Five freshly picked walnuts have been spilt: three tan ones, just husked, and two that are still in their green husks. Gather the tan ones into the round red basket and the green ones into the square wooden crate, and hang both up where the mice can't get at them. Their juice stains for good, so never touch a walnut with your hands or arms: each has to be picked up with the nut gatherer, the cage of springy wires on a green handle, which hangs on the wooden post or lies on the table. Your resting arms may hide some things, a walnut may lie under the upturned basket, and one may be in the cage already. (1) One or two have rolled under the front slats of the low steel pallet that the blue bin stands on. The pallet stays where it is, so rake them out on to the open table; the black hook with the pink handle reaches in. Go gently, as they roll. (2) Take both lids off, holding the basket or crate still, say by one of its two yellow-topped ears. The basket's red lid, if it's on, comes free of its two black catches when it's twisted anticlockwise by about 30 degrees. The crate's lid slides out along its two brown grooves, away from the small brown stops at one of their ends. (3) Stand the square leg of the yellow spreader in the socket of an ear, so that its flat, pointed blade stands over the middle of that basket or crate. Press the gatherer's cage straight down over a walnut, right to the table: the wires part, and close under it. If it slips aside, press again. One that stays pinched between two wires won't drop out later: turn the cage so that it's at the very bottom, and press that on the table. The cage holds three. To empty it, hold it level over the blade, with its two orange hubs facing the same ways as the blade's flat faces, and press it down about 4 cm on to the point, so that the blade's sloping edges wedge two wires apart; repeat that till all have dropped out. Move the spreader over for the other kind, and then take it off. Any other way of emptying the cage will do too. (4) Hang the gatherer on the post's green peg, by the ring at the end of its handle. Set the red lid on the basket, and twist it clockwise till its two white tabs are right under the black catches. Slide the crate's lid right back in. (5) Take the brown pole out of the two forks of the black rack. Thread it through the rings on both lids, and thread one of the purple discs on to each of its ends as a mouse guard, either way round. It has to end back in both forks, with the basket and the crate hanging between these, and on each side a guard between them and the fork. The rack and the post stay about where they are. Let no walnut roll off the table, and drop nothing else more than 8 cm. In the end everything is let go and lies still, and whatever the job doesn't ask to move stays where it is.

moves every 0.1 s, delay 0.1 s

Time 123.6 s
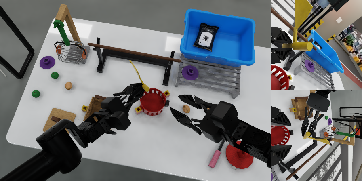C567 R529658307438550561565488575042e629598215 L509678329564525572551556435010e405647227

R482492504497511507500 L511486484488493497491
R486495503497509506500 L509487488491494498491
R491497501499504503500 L506492492495497498491
R496499500 L505494493495498499491
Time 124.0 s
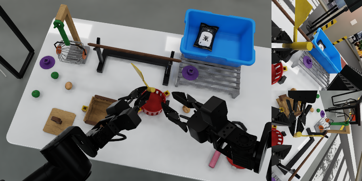C567 R524655309443547567574495567042e628601219 L512674324560533573558545432010e410650223

L504497493494498500491
L506492493495498498491
L505494495496498498491
L505494494496498499491
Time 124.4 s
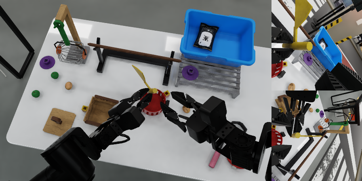C567 R524655309443547567574495567042e628601219 L513673322557538573561540431010e413652222

L505495494495498499491
L505494495496498499491
L503496498
L502497499
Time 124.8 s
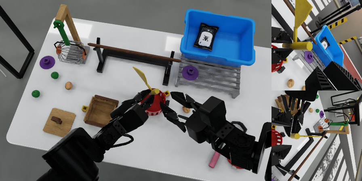C567 R524655309443547567574495567042e628601220 L514672320556542572563535431010e416653222

hold
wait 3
R494506507499501500500
R490511514
R492508510498501500500
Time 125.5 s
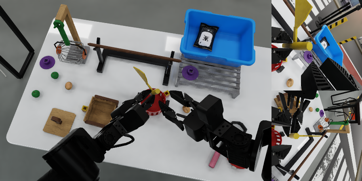C567 R521657312443547567575496567042e627603222 L515671320556542572563535431010e417653222

R495508508
R493506510
R493506510
R497505506
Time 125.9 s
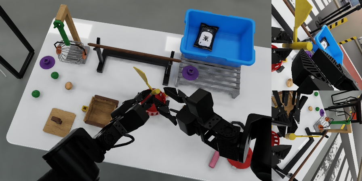C567 R519659316444548567575497566042e624606227 L515671320556542572563535431010e417653222

R497504504
R497505504
R496505504
R496505504
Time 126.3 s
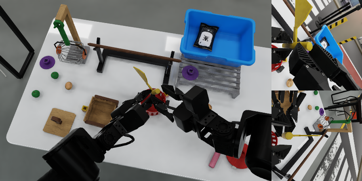C567 R517661318444548567575496566042e623608230 L515671320556542572563535431010e417653222

R496505504
R497505503
R499504501499500500465
R500502499499500500465
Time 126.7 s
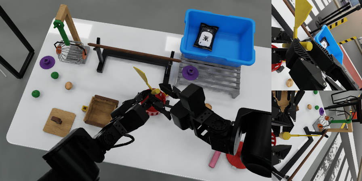C567 R516662319444548567575496566034e621609232 L515671320556542572563535431010e417653222

R500501499500500500474
R499501499500500500491
R500501499500500500492
R500501499500500500492
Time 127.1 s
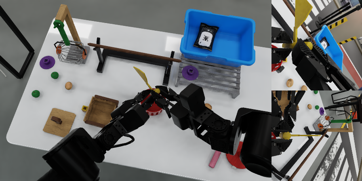C567 R516662319444548567575496566016e621609232 L515671320556542572563535431010e417653222

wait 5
L500500500500500500524
L500500500500500500524
L500500500500500500521
R500498502 L500500500500500500509
R500498501
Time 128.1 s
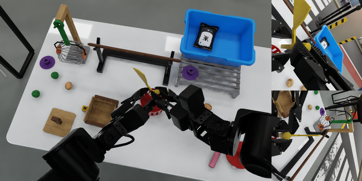C567 R516663319444549567575497566016e621609232 L515671320556542572563535431032e417653222

R500498501
R500498502
R501499502
R500499501 L491494489
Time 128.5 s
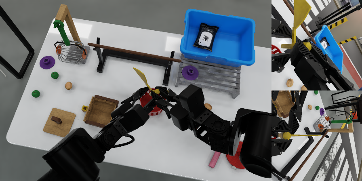C567 R516662319444549567575496566016e621609232 L515671320556542572563535431033e416653220

L483488479
L485492482
L481490492498499501518
L472486497497498502518
